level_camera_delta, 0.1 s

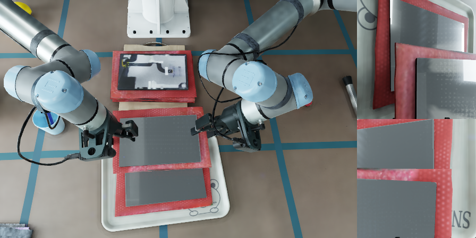R -135 724 257, 25 97 3, -96 26 -8, 66. L 100 711 277, -64 77 -6, -76 -64 -7, 61. Camera 799, 4 91 41, 100 -5 0

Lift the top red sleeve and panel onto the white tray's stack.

R504502475500499499499 L501504478500499500499
